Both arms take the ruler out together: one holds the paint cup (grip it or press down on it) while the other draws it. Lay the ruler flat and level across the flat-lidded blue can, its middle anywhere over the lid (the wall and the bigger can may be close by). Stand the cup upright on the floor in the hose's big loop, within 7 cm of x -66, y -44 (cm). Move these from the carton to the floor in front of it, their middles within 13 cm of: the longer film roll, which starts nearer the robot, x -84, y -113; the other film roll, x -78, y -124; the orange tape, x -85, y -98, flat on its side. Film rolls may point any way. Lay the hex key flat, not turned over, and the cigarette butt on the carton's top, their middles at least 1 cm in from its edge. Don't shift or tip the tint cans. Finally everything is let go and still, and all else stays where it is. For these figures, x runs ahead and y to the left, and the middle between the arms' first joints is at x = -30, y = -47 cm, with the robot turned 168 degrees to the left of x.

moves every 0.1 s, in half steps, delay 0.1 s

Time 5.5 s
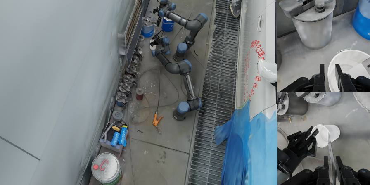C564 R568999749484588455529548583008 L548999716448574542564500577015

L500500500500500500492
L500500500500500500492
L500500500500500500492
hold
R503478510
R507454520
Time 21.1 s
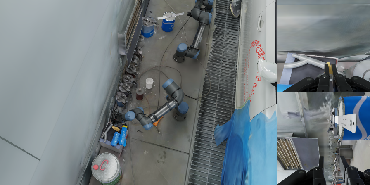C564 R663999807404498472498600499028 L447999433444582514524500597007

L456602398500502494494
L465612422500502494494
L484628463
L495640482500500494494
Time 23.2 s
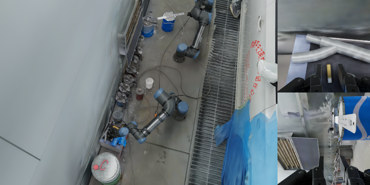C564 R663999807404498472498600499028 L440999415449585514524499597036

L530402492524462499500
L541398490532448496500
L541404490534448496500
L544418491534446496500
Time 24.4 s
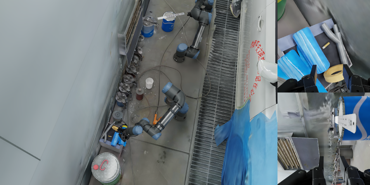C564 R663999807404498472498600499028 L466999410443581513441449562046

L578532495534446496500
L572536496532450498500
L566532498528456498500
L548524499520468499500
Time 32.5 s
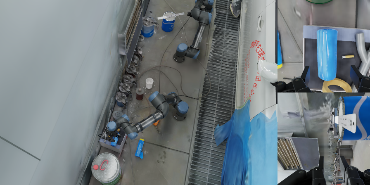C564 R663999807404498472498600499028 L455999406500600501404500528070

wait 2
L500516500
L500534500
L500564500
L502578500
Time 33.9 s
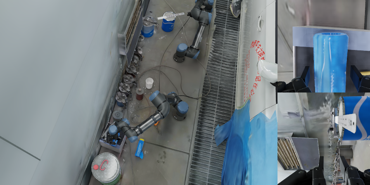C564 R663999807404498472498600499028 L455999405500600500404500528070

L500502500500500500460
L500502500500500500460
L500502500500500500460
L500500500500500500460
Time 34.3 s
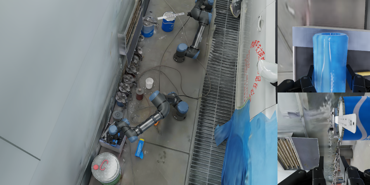C564 R663999807404498472498600499028 L455999405500600500404500528053

L500500500500500500460
L500500500500500500460
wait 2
L502476496
L504454494
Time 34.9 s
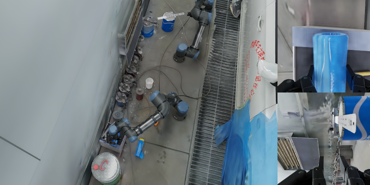C564 R663999807404498472498600499028 L455999405500600500404500528053

L537434484500510500490
L569436476500518500490
L614440465498530500490
L632446462498534500490
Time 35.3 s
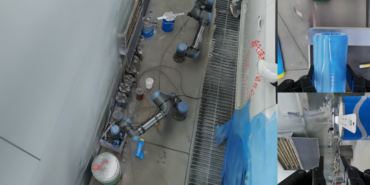C564 R663999807404498472498600499028 L463999402500600501406500535053

L650478457498538500490
L650504455500538502490
L650540457500540502490
L644550459500540502490
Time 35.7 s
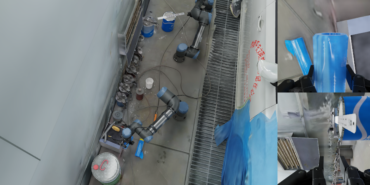C564 R663999807404498472498600499028 L489999395500600501417500555053

L640564462498538500490
L636568460498536500490
L632574462498536500490
L628576462500534500490
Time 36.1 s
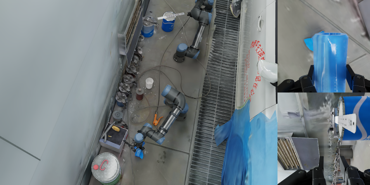C564 R663999807404498472498600499028 L514999387500600500432500574053

L622578465500532500490
L618580465500532500490
L606584470498530502490
L599588472498528502490
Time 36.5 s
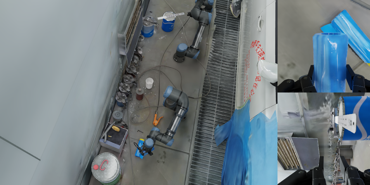C564 R663999807404498472498600499028 L536999381500600501449500586053

L571598480498518500490
L549606485500514500490
L522600495
L510586497
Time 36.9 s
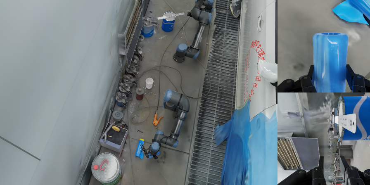C564 R663999807404498472498600499028 L548999378500600500459500591053

L500558500
L500540500
L500516500
L500506500
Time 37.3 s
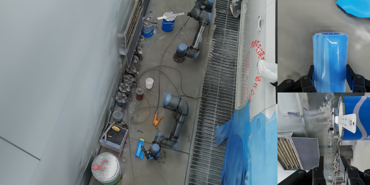C564 R663999807404498472498600499028 L549999378500600500460500592053

hold
hold
L500500500500500500517
L500498500500500500517
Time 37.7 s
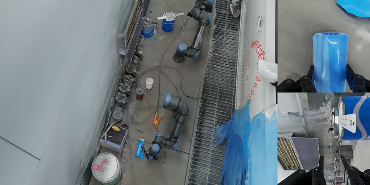C564 R663999807404498472498600499028 L549999378500600500460500592053

L500474500500500500517
L500448500500500500512
L489428517498508500500
L480428537500514500500
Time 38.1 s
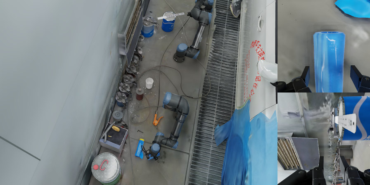C564 R663999807404498472498600499028 L549999378500600501460499592069

L457440583500532500500
L445452613500544500500
L430460642498556500500
L430460644500556500500
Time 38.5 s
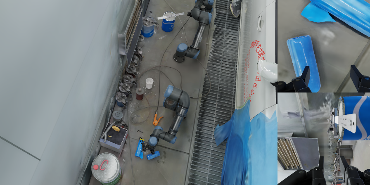C564 R663999807404498472498600499028 L542999393500600500480500598069

L429462647500556500500
L429466647500556500500
L429476649500558500500
L429482647500556500500
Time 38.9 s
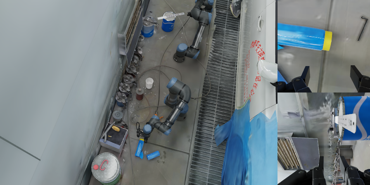C564 R663999807404498472498600499028 L529999419500600500515500599069

L441512622500546500500
L452536597500536500500
L475556552500520500500
L487554525500510500500
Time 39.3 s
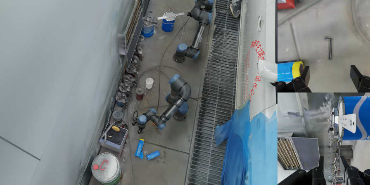C564 R663999807404498472498600499028 L519999440500600500541500591069

L500534504
L500516502
hold
hold
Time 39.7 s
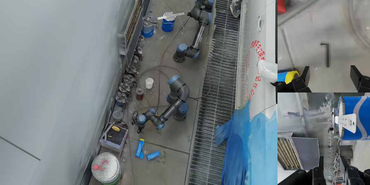C564 R663999807404498472498600499028 L518999442500600500543500590069

hold
L498528500500500500460
L498556502500500500460
L498582502500500500460
L498586502500500500475
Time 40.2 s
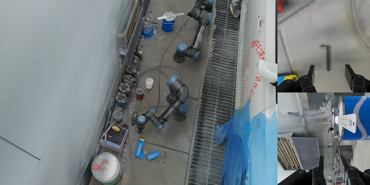C564 R663999807404498472498600499028 L518999442500600500544500590046

L500568500500500500490
L500546502
L500518502
L500510500
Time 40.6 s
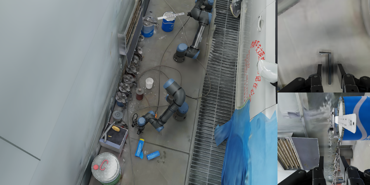C564 R663999807404498472498600499027 L518999442500600500544500590028

hold
hold
hold
L500500500500500500472
L500500500500500500472
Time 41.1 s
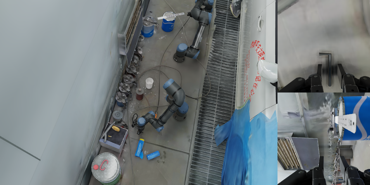C564 R663999807404498472498600499028 L518999442500600500544500590028

L500500500500500500473
L500500500500500500488
L500500500500500500495
L500500500500500500495
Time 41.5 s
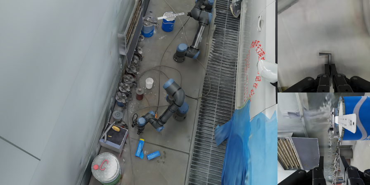C564 R663999807404498472498600499027 L518999442500600500544500590005

L500500500500500500495
hold
L500476500
L500452500
L496414496500490500495
L492396492500478500495
L474376469500464500495
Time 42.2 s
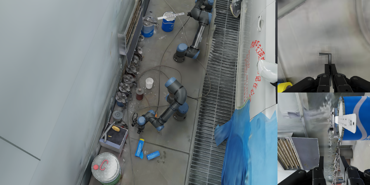C564 R663999807404498472498600499028 L518999442500600501541499591005

L459370448498456500495
L446368429498452500495
L444370427498452500495
L437376424500452500495
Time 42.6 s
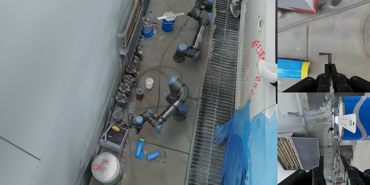C564 R663999807404498472498600499027 L510999433500600500515500599005

L433380424500450500495
L419392425500448500495
L408400427500446500495
L382430437500444500495
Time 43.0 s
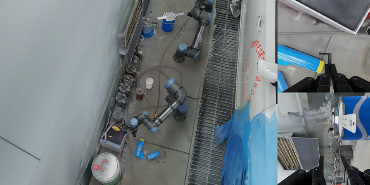C564 R663999807404498472498600499028 L497999419500600500483500599005

L367452448500444500495
L356492465500448500495
L356512473500452500495
L381538485500462500495
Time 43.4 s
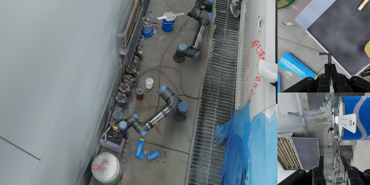C564 R663999807404498472498600499028 L473999410500600500451500587005

L403544488500470500495
L450556495500486500495
L474560498500494500495
L498552502
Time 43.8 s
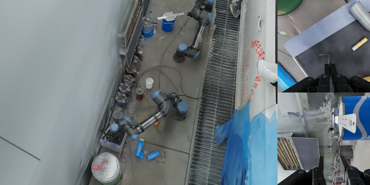C564 R663999807404498472498600499028 L458999408500600500438500578005

L500538500
L500518500
L500508500
hold
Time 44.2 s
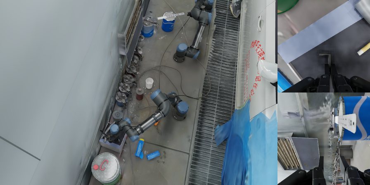C564 R663999807404498472498600499028 L458999408500600500438500578005

hold
hold
L500500500500500500540
L500500500500500500540
L500478502502498500540
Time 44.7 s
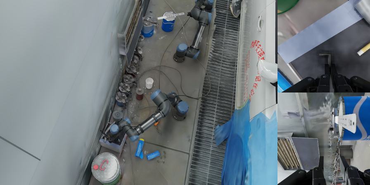C564 R663999807404498472498600499027 L458999408500600500438500578011

L500458502502498500540
L499434512520490501540
L501426522534482502540
L500426528548474503535
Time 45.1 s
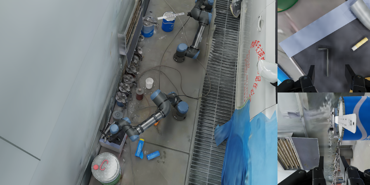C564 R663999807404498472498600499028 L458999409500600507435495576059

L502440532550474503523
L498454534552472503511
L498460538550472503500
L496478540544476503500
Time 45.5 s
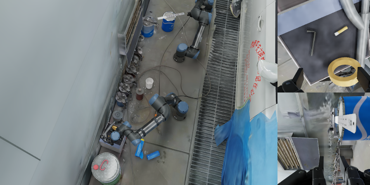C564 R663999807404498472498600499028 L458999415494593537424472559088

L496490540540480504500
L496504534530484502500
L496504526522488501500
L499504514510494499500
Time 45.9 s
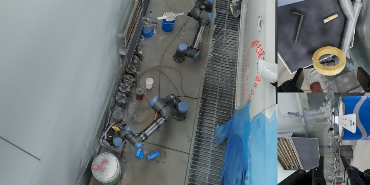C564 R663999807404498472498600499028 L457999422487581557418459541088

L500496504
hold
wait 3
L497514512
L495532524498502500500
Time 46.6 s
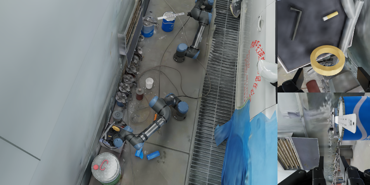C564 R663999807404498472498600499028 L457999423486580559418458538088

L490556541500504500500
L489566549
L491560543500504500500
L492544535
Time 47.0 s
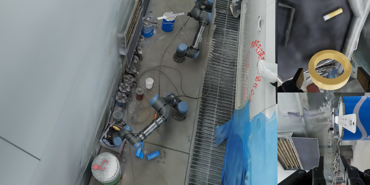C564 R663999807404498472498600499028 L456999430487580559418458539088

L495520516
L498508508
hold
hold
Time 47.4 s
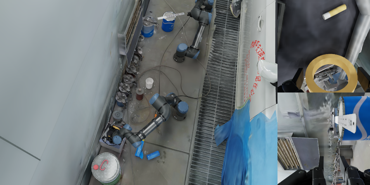C564 R663999807404498472498600499028 L455999433488580559419458540088

hold
L500500500500500500460
L500500500500500500460
L498500500500500500460
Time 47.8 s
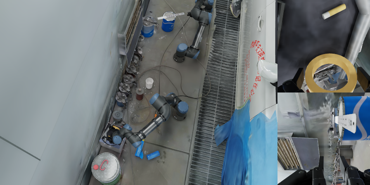C564 R663999807404498472498600499028 L455999433488580559419458540084

L500500500500500500460
L500500500500500500460
L500502500500500500460
hold
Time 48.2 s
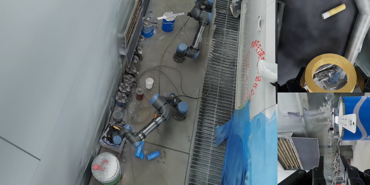C564 R663999807404498472498600499027 L455999433488580559419458540080

hold
L508480498
L516458495500502502490
L546450493491508513490
L570456494483514525490
L602470498476522537490
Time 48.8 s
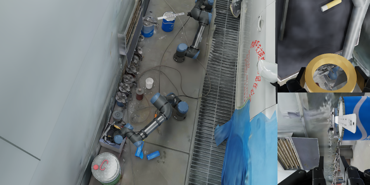C564 R663999807404498472498600499028 L459999432486581557422456544080

L612476497473526544490
L618486503471528546490
L615490505471528546490
L607506512471528546490
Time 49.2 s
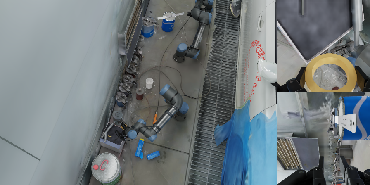C564 R663999807404498472498600499028 L479999432472584546443447563080

L601516516471528548490
L594534526471528548490
L590540531471528546490
L582558539471528546490
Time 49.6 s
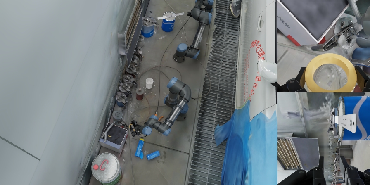C564 R663999807404498472498600499028 L498999435455581538472447580080

L577566542471528546490
L569578544471528546490
L565580542471528546490
L556586539471528546490
